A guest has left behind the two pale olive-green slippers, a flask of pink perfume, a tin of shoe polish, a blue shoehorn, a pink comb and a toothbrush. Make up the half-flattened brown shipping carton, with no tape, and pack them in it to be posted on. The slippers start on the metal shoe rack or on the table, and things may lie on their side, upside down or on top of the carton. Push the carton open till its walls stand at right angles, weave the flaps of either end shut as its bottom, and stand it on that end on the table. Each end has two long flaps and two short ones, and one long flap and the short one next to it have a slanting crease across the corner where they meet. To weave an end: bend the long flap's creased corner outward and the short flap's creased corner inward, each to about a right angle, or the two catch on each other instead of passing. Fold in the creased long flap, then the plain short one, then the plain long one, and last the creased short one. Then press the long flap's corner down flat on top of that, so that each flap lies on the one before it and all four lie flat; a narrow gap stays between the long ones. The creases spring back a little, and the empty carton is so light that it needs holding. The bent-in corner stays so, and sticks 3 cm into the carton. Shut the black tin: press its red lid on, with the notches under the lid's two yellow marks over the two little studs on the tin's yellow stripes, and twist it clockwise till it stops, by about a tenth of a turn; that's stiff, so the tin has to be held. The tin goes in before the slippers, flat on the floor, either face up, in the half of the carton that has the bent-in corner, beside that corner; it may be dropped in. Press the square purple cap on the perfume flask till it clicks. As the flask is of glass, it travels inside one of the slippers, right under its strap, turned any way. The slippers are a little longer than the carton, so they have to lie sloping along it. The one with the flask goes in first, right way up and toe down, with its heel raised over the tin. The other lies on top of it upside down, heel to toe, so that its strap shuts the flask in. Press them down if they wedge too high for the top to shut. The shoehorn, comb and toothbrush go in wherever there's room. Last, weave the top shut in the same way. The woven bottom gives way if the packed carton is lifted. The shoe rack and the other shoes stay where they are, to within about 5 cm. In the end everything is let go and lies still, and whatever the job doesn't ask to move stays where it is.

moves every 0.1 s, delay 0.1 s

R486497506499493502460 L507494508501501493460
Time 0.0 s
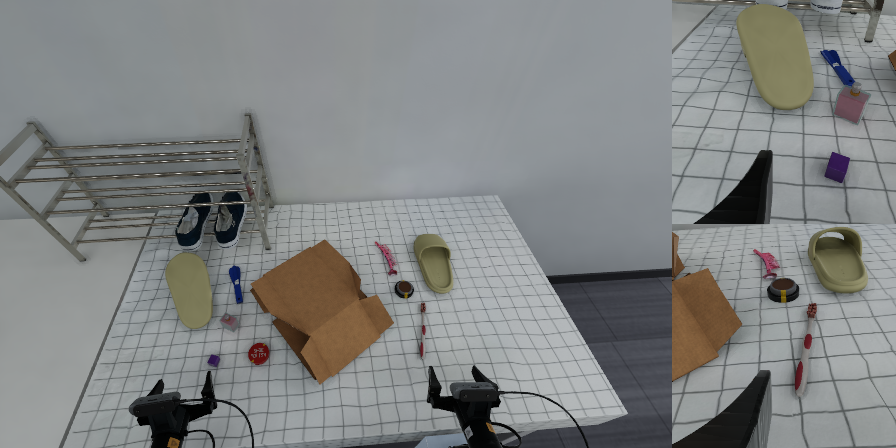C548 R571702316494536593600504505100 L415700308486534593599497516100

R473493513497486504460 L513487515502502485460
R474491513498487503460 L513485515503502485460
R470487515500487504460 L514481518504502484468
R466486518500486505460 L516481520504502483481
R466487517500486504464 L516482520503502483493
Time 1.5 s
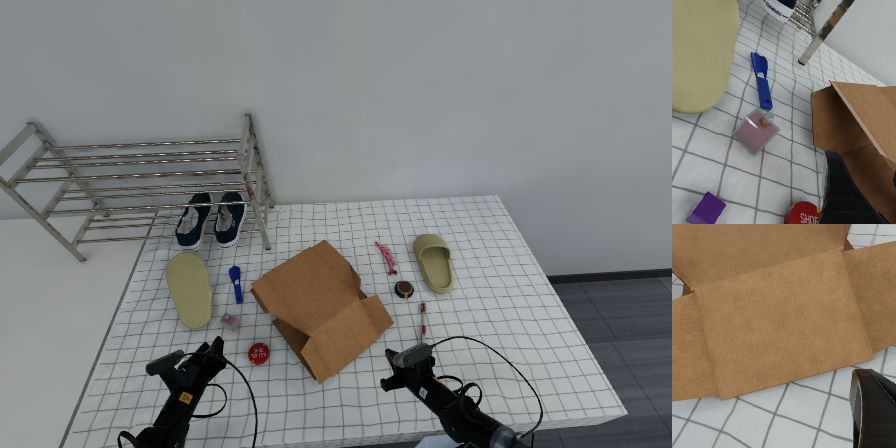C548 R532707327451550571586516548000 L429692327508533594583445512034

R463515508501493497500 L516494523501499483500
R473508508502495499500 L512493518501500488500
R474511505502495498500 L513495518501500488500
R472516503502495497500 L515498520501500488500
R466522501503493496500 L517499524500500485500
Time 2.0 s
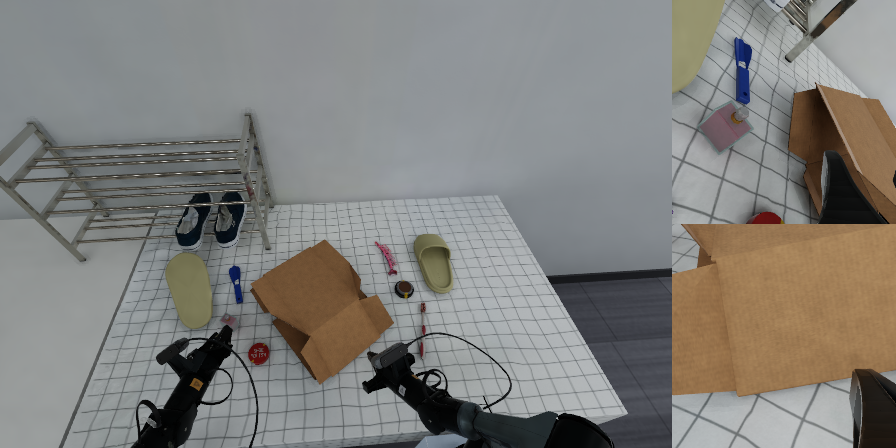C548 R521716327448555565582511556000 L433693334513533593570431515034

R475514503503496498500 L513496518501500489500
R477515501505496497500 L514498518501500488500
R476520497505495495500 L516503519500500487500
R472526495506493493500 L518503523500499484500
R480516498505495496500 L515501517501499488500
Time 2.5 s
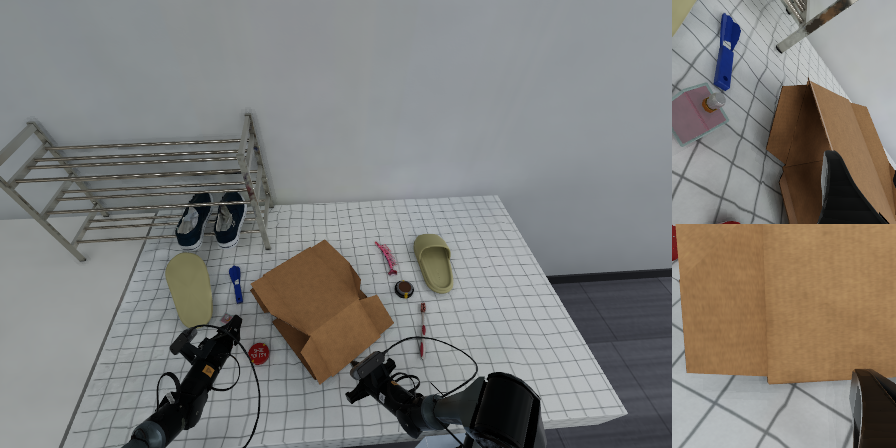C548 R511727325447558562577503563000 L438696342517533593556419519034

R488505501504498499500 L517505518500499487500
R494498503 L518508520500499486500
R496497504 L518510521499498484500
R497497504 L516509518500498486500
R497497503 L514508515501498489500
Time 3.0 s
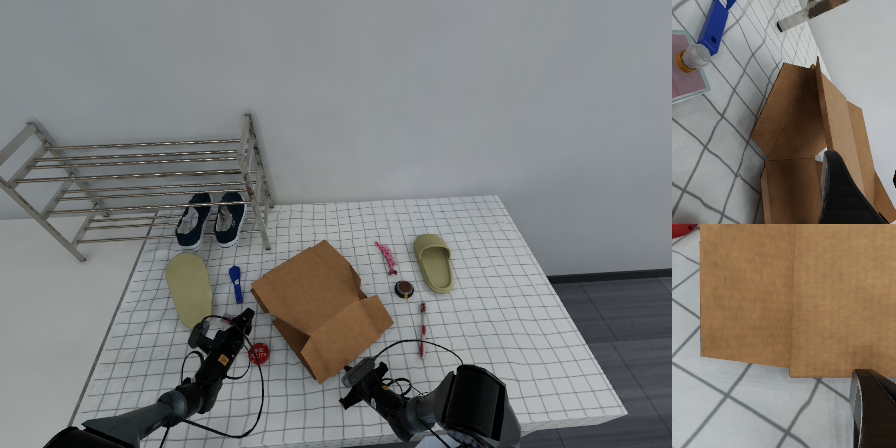C548 R509729324447557562576500565000 L444701349521532592541411522034

R497497503 L512507512501498491500
R498498502 L509505510501498492500
L508503508501499493500
L507503508501499494500
L507502507501499494500
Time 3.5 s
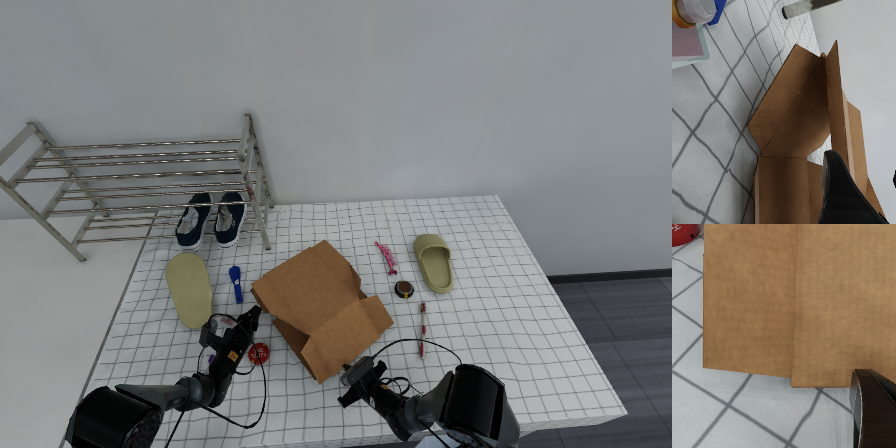C548 R508728325446556563576500565000 L447705352522531593531408523034

L508503507501499495500
L507502506501499495500
L505500505501500497500
L503498504
L503498503
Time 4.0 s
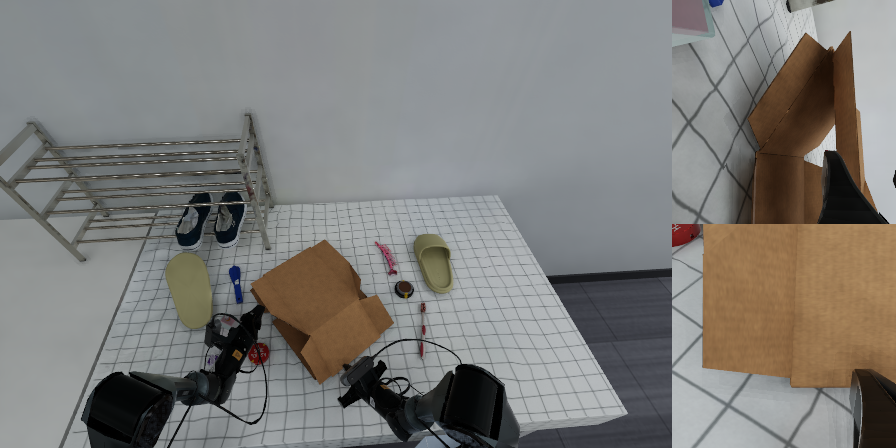C548 R508728325446556563576500565000 L448707353522530593527407524034

L502498503
L502498503
L502498502
hold
hold
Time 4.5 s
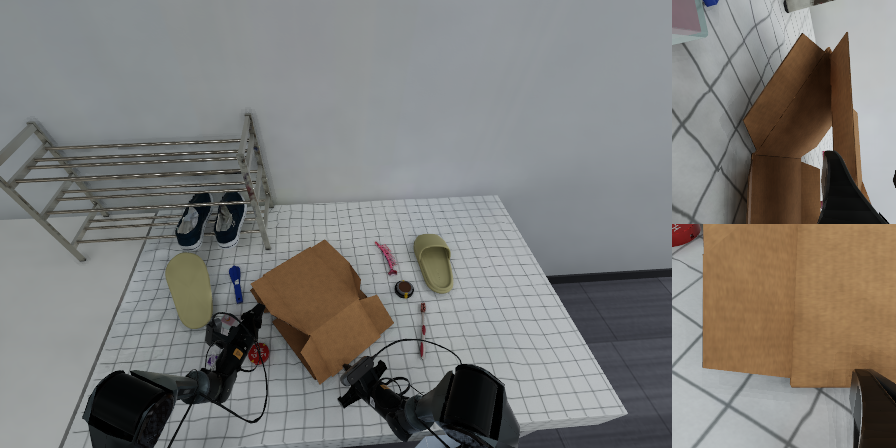C548 R508728325446556563576500565000 L449706354522529593526406523034

hold
hold
R499503500
R498506500
R498506500
R497506500
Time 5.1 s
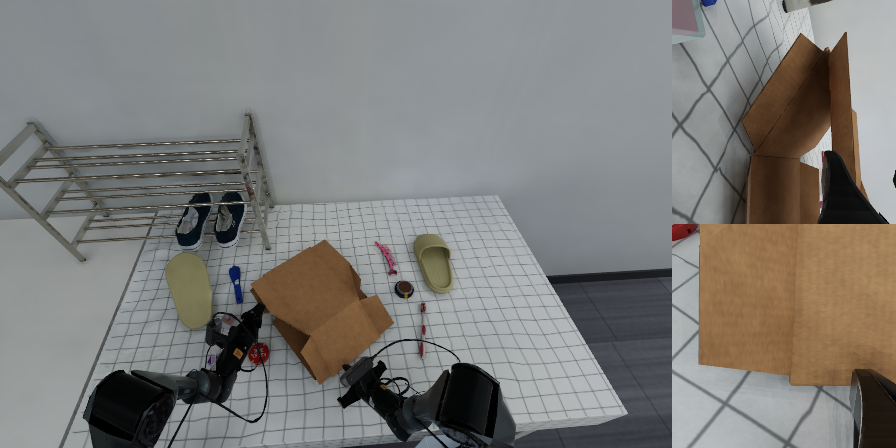C548 R508730325447556563576499565000 L449706354522529593526406523034

R497507500
R498506500
R498507499
R497507499
R498507499
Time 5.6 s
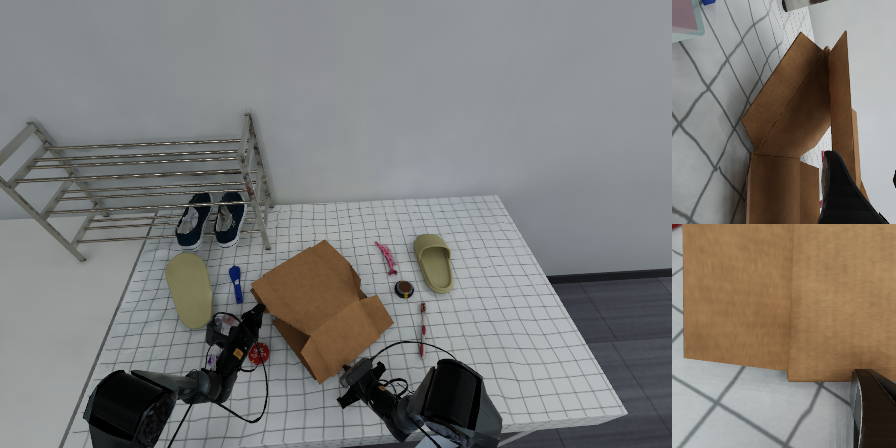C548 R508733326448556564577499564000 L449706354522529593526406523034

R497506498
R499509497
R500511497
R500500500500500500500
R500500500500500500500
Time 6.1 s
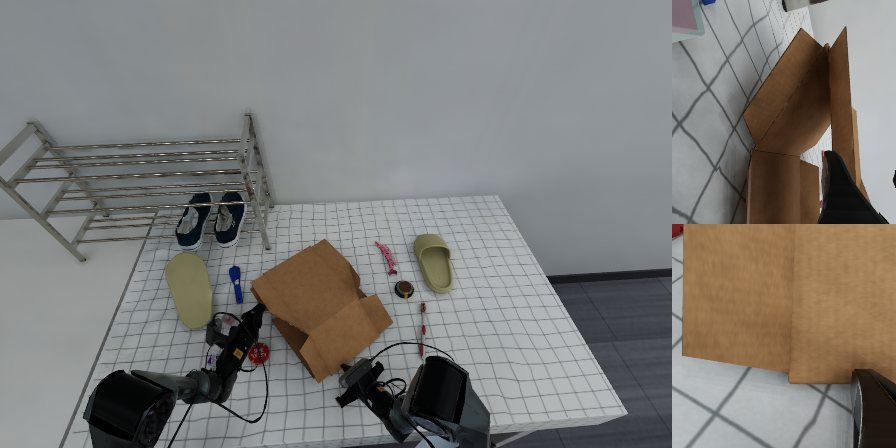C548 R507733327446552566577499564000 L449706354522529593526406523034

hold
hold
R500502499 L505503508
R500503499 L508505514
R500504499 L510506517
R500504499 L506504512
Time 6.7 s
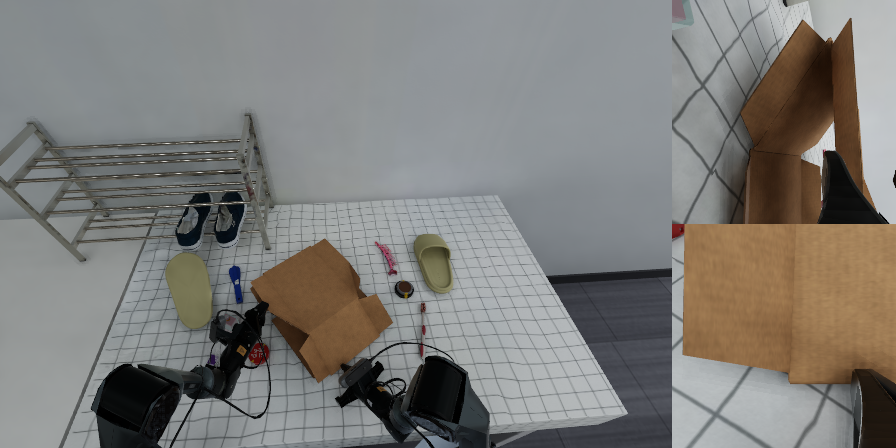C548 R507733327446552566577499564000 L452708358524529593527406522034

R501503498 L504503510
R501503498 L502503509
R501504498 L502503509
R501504499 L502503509
R501503499 L502503508500500500500
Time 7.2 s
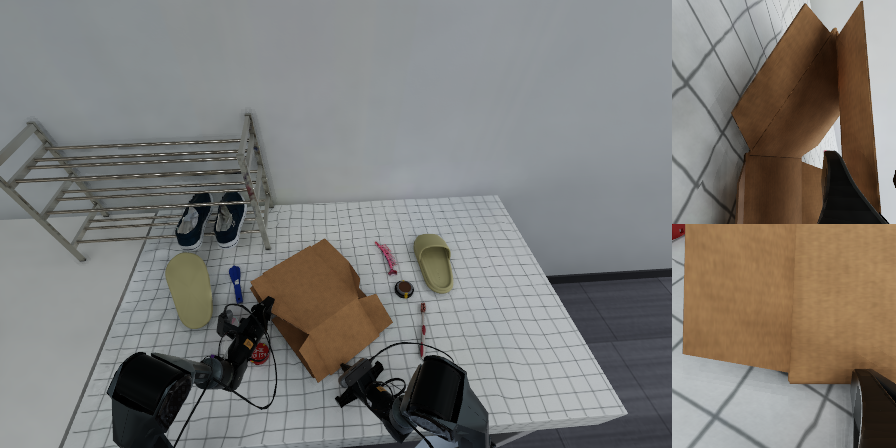C548 R506733327446552566577499564000 L454709361524529593527406522034

R501503498 L502503508
R501503498 L502503508
R501503499 L500502506
R501503499 L499501503500499500466
R501502499 L498501501499499500466
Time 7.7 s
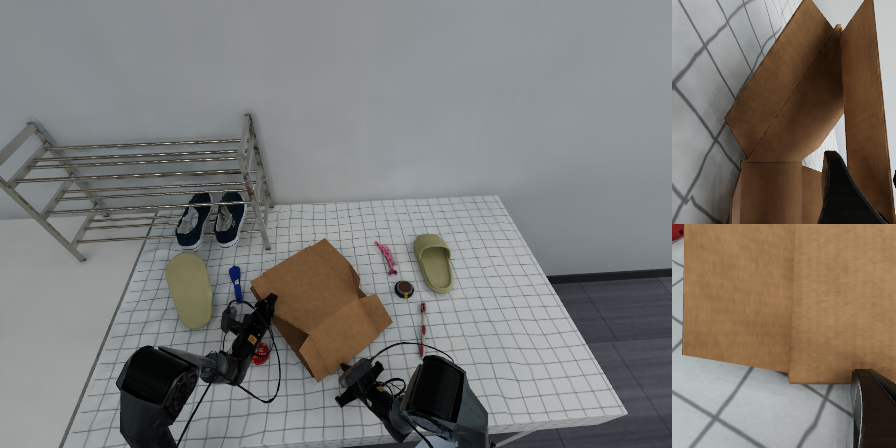C548 R506733327446552566577499564000 L455710364524529593527406522019

R501502499 L498500501500499500481
R501502499 L498500501
R501502499 L498500501
R501502498
R501502498
R501502499
R501502499
R501502499
R501502499
R501502499
R501502499
R501502499
R501502499
R501502499
R500502499
hold
L504494494
L508488488
L512484483
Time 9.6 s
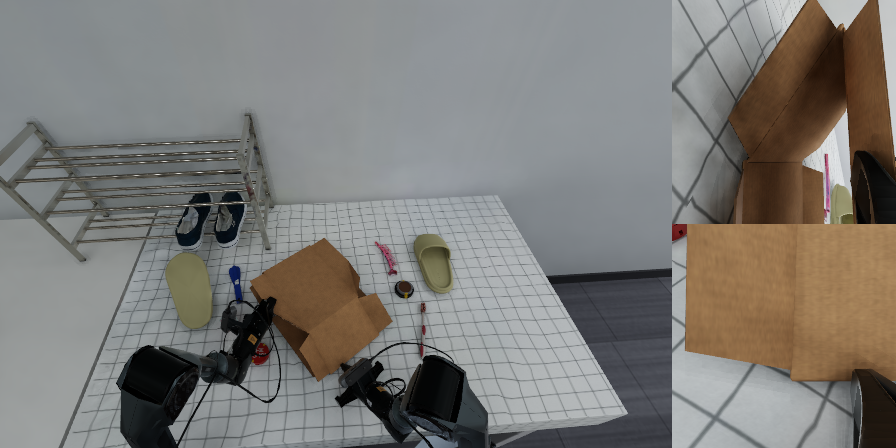C548 R506733327446552566577499564000 L455709364523528593527406522002

L515483479
L517485477
L517487476497501499498
L518490475497502499498
L518492474497502499498
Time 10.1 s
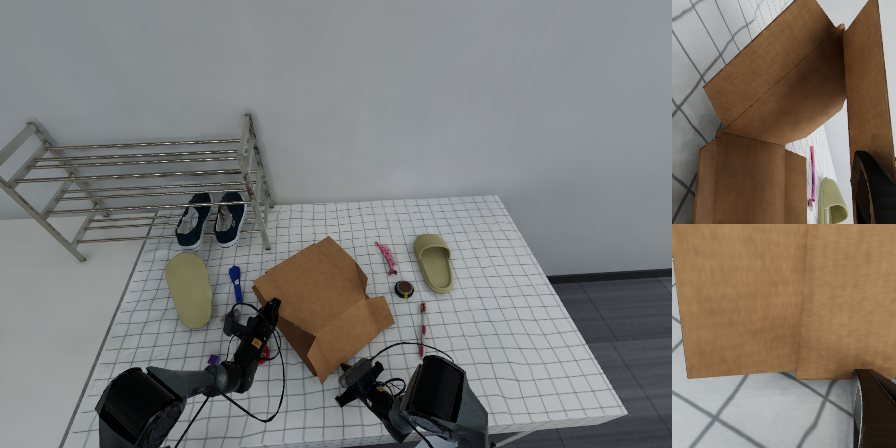C548 R506733327446552566577499564000 L461701357522527594528406521002

L517495474497502499498
L516497476497502500498
L514499479497502500498
L510502484498502500498
L509503486498502500498
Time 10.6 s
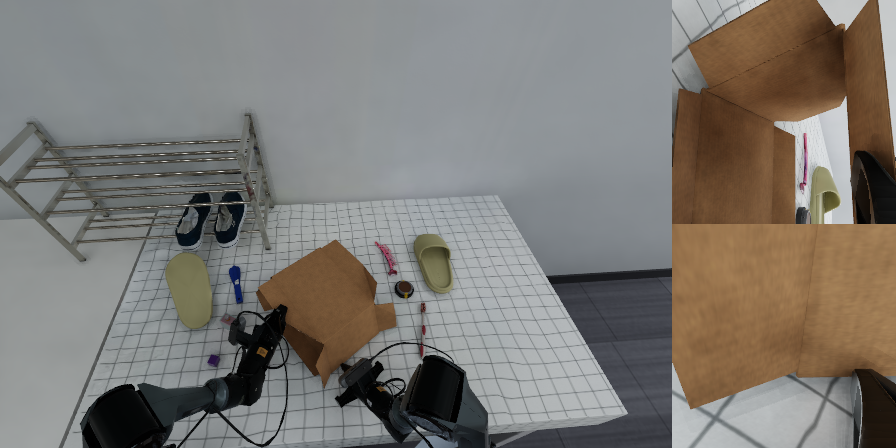C548 R506733327446552566577499564000 L466698351521527594527406521002

L509503487498502500498
L509502486498503500498
L509502487499503500498
L510501487499503500498
L510501486
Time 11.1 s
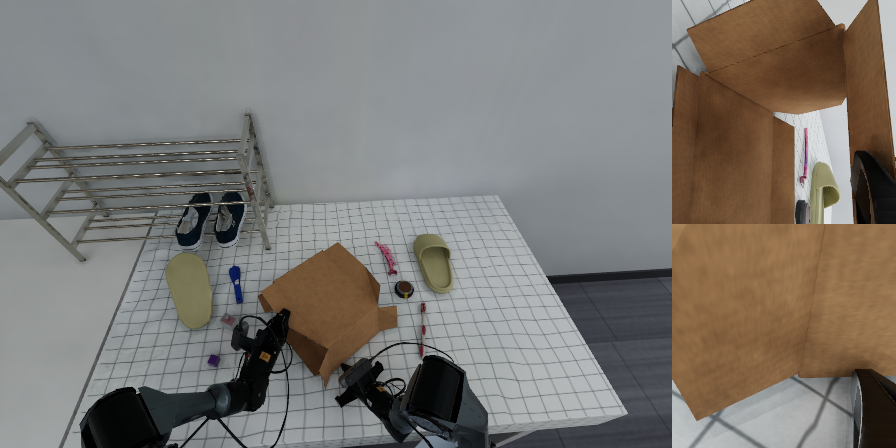C548 R506733327446552566577499564000 L468698348521528594526406522002

L508502489
L506502491
L504502493
L504502494499503501498
L504502494499503501498
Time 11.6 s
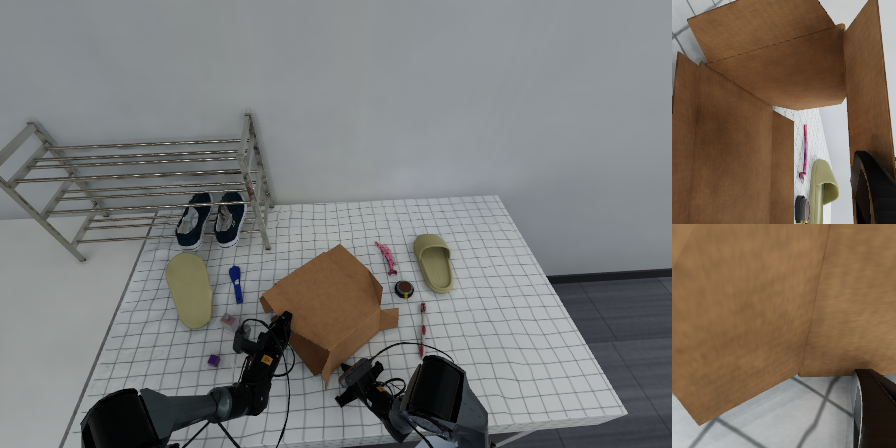C548 R506733327446552566577499564000 L469697347521528594526406522002

L504502494499503501498
L504502494
L503502496
L502502497
L501502499
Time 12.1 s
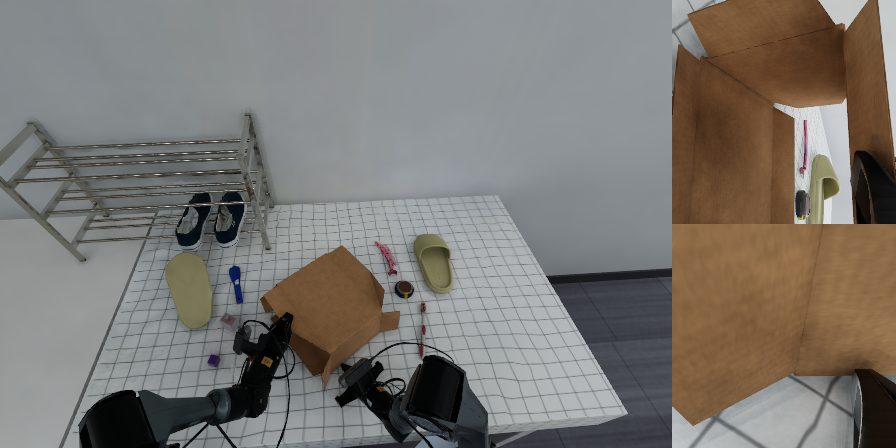C548 R506733327446552566577499564000 L470697346523528593527406522002

L501502499
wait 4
L502501498
L504501496
L503501496
hold
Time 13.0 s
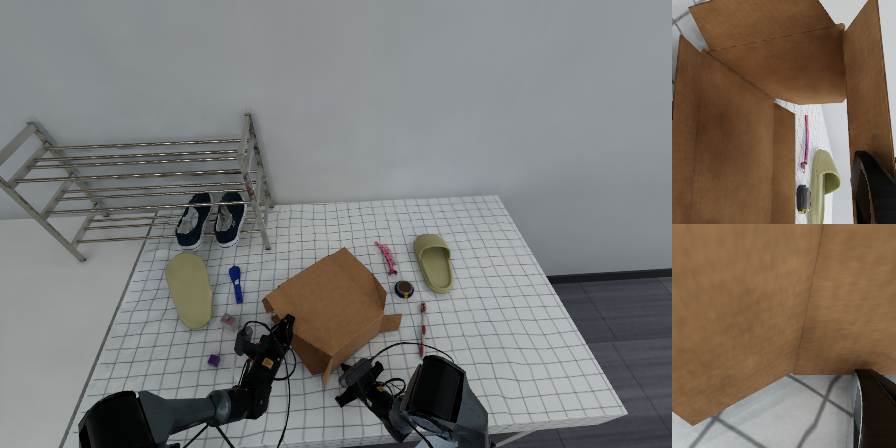C548 R506733327446552566577499564000 L471698344524529593527406522002

hold
L498500501
L498500501
L498500501
L498500501
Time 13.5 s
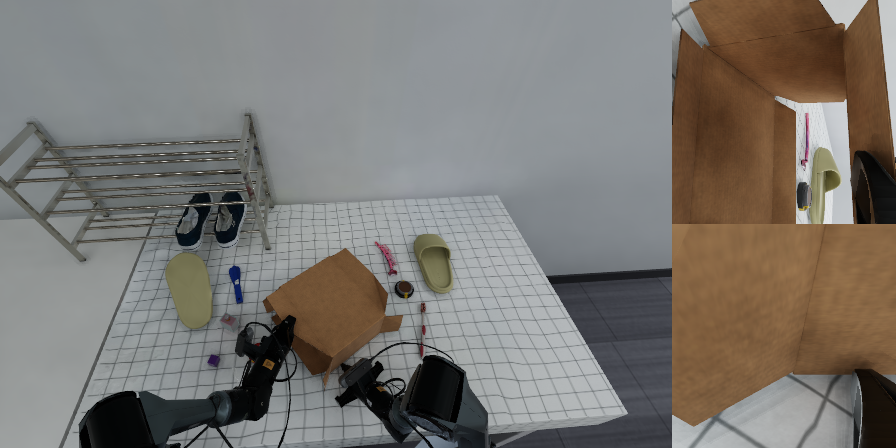C548 R506733327446552566577499564000 L472698344524529593527406522002

L498500501
L498500501
L498500501
L498500501
L498500501
L498500501
L498500501
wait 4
R502488491497499501500 L499500501501500500522
R505476483494498502500 L500500501501500500522
R504474483495498502500 L500499501500500499514
R501466483493495504500 L502498501
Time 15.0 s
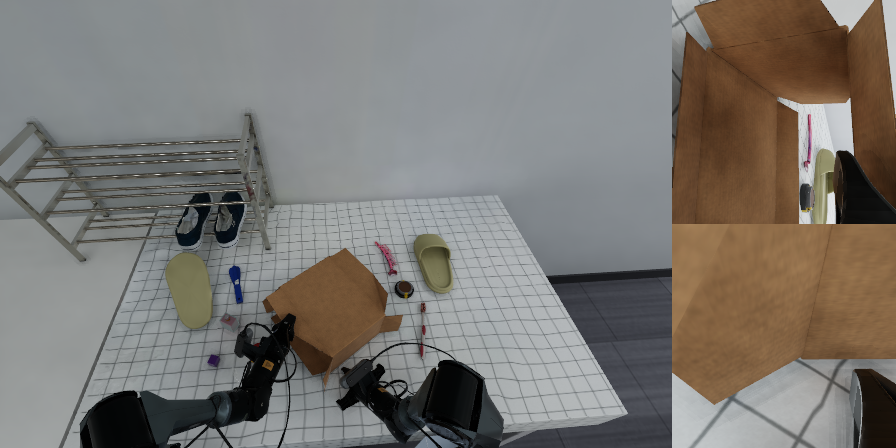C548 R508731322445559560575503566000 L471698344524529593528407523023

R496460483490493506500 L502497501
R497465487492494505500 L502497500
R503465488494494503500 L497495494
R508460489497494502500 L491492487
R513454487497494501500 L486492482
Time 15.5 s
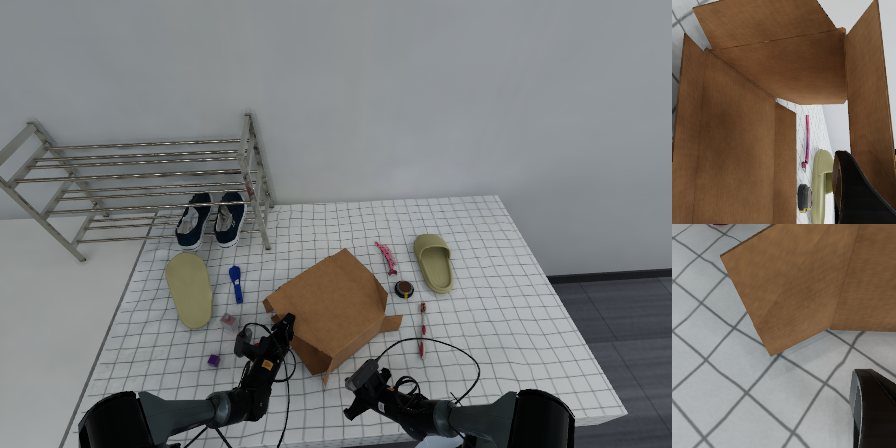C548 R510721313440567544569514571000 L470697343524528593526406521023

R508464492499496502500 L489496485
R515468495501497499500 L490497485
R522467498504498497500 L490496483
R528463497505498495500 L488495480
R520470500504500497500 L490498485
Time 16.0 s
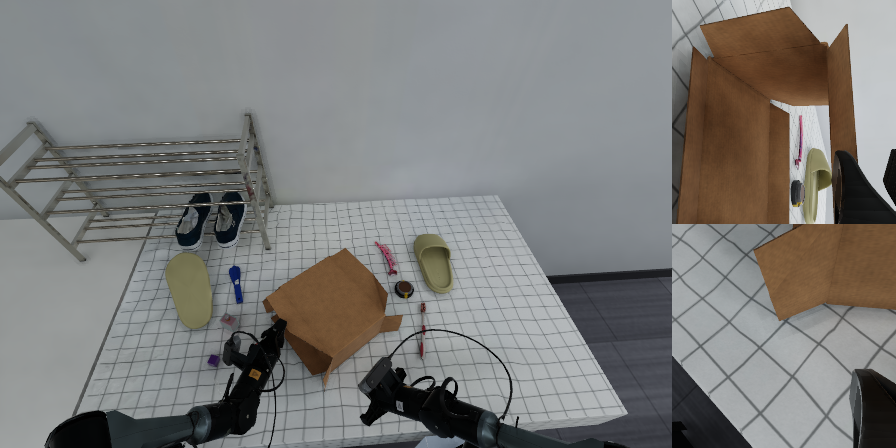C548 R520711307444574537564511576000 L465693337524527593526406521023

R520468504504500496500 L502499482
R522463508504500494500 L513499478498501499500
R525459509504499492500 L517496476498501498500
R511458517503495493500 L518495473498500497500
R497458525501492494500 L520496469497500498500
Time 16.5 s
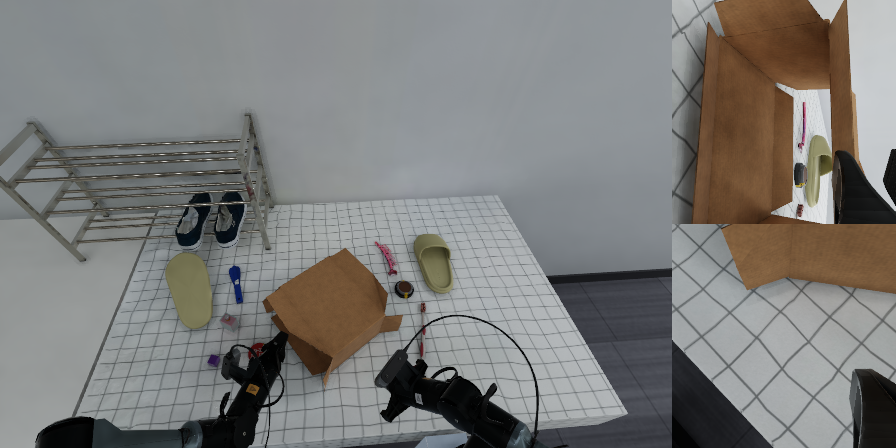C548 R531701309455582536564501577000 L470693328527529592525406523023

R487459529501491497500 L519498469497500499500
R480468533501491501500 L514502468496500501477
R476476537502491503500 L511505466496500503477
R473479541502491505500 L509507465495500504490
R478481533503494505500 L506506475496500504500
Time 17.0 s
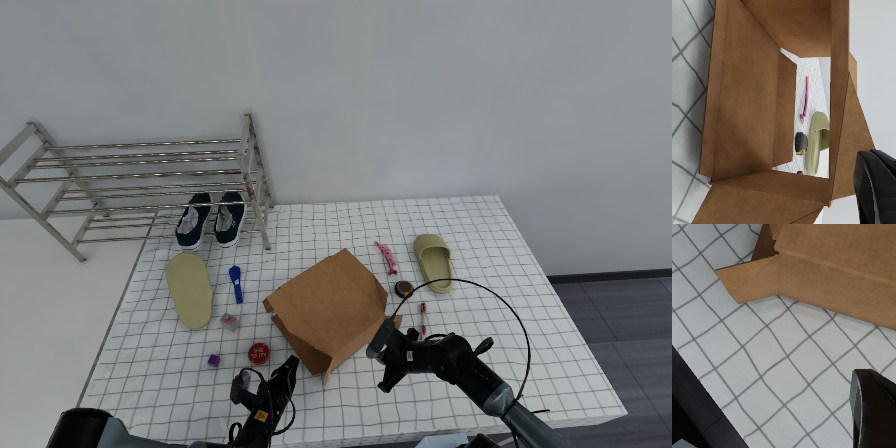C548 R525693321457587525552501585000 L477693314529534590525407527000

R480483534504495506500 L502504486498499503500
R480485539504495507500 L500502495
R479486546505494507500 L500501498
R483485537505496507500
R485487538506496507500 L501501498
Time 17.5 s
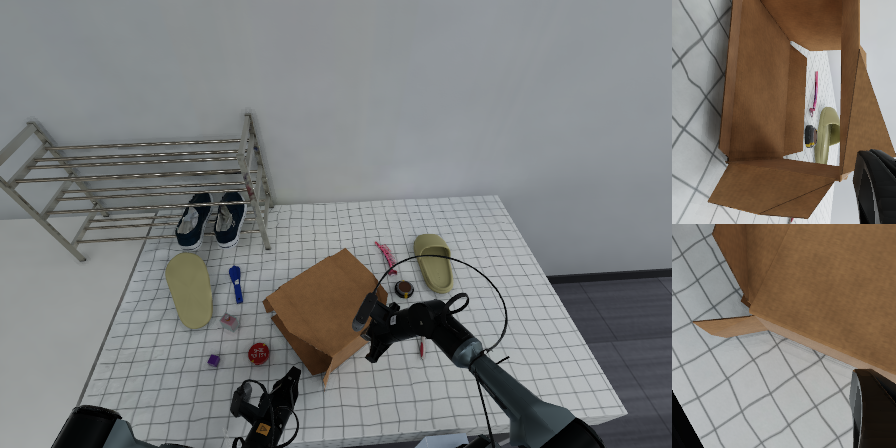C548 R517692333452586519543504590000 L478694311527535589527408528000

R485489541506496507500 L501501498
R485490548506495508500
R488489538506497507500
R490492539506497507500
R491495540507498507500
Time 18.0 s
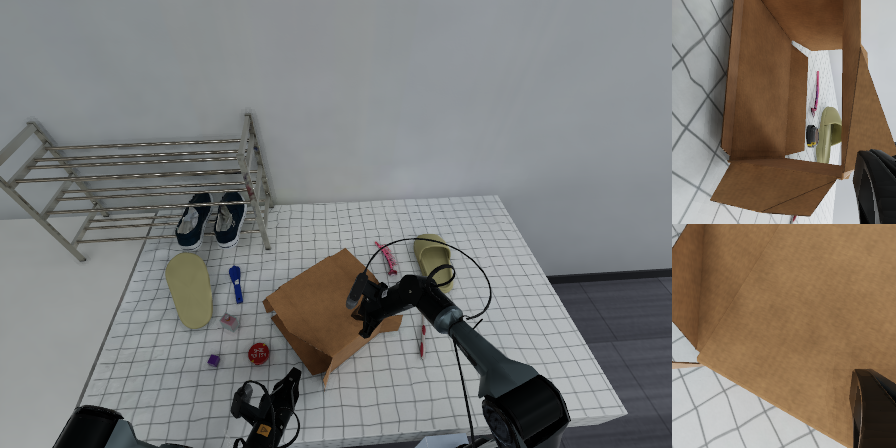C548 R513694346447583515536506593000 L478694311527536589527408529000

R492497542507498508500
R494494533507499507500
R496497524507501506500
R497499517507502505500
R498501515507503504500
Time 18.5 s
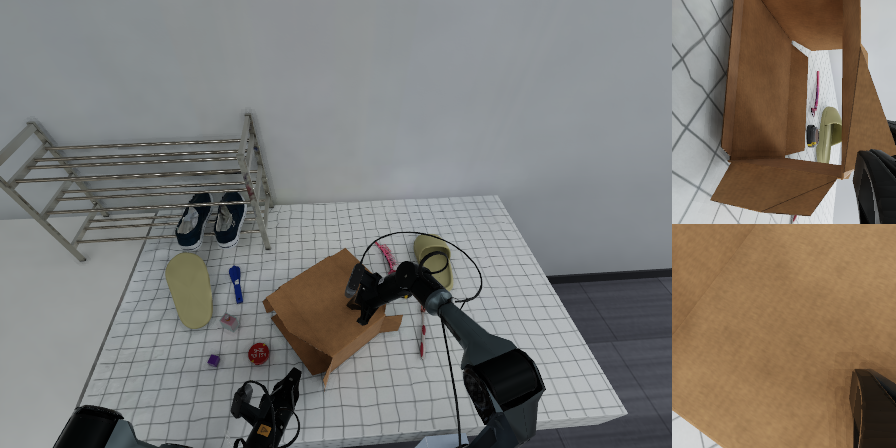C548 R510699354442581512530507595000 L478694311527536589527408528000

R499503514506504503500
R500501513505504503500
R501501512505504503500
R502504511504504502500
R502506510504504501500
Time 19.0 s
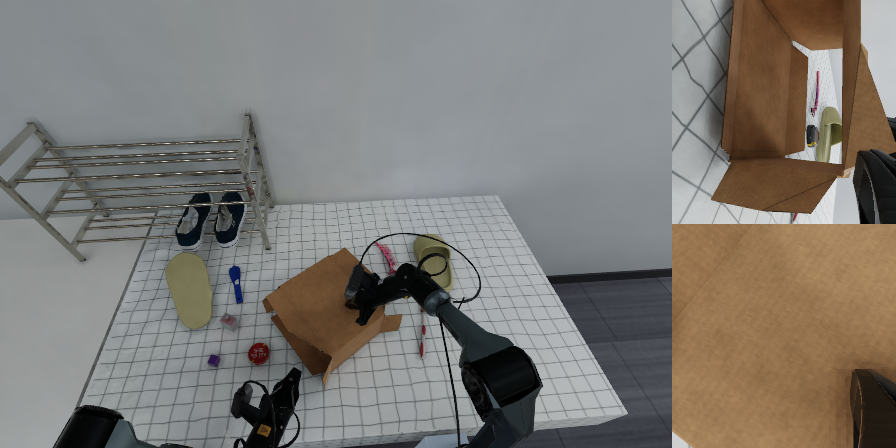C548 R509700355440579514529505595000 L478694311527536589527408528000

R503509509503504501500
R503511509503504500500
R504510508502504500500
R505510507501504499500
R505510506501504499500
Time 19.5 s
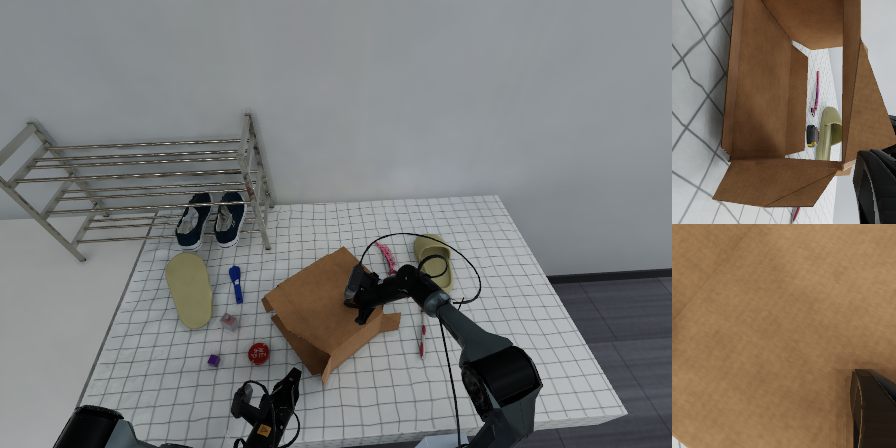C548 R509700356438577516530503595000 L478694311527536589527408528000

R505510506501504499500
R505510506501504499500
R505510506501503499500
R505510506501503499500
R505510505501503498500
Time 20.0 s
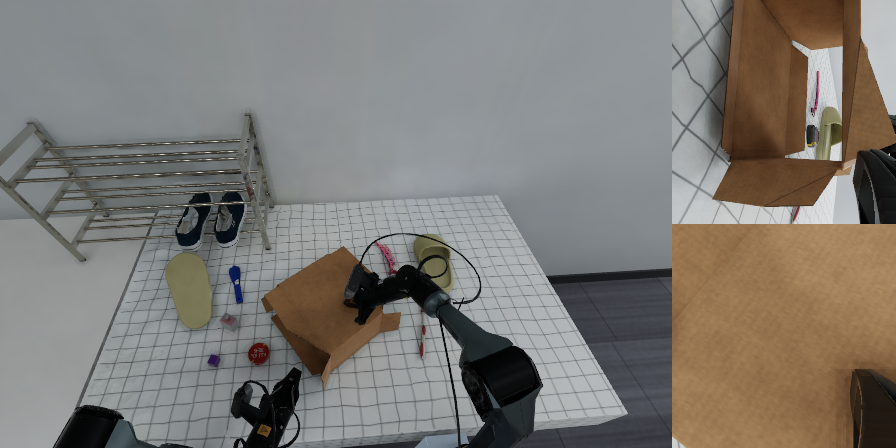C548 R509700356438577517530503595000 L478694311527536589527408528000

R505510505500504498500 L506500508
R505510505500504499500 L511500515
R505510505500504499500 L520498524
R505510505500503499500 L529497528
R505510506500503499500 L524497521499503500500
